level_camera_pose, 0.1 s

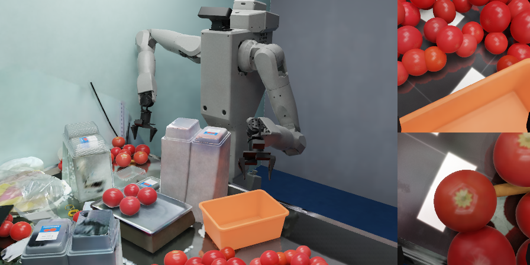R -310 779 2035, -12 94 -31, -97 -5 25, 89. L 216 651 1308, -4 64 -77, -100 0 5, 89. Base. Head 0 54. Camera 913, 0 34 94, 100 0 0
R423695759488594469403495525089 L554663577496564423400500505089 B500500500 E500500

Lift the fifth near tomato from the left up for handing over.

R422696759487594469403495525090 L554663577496563423400500505089
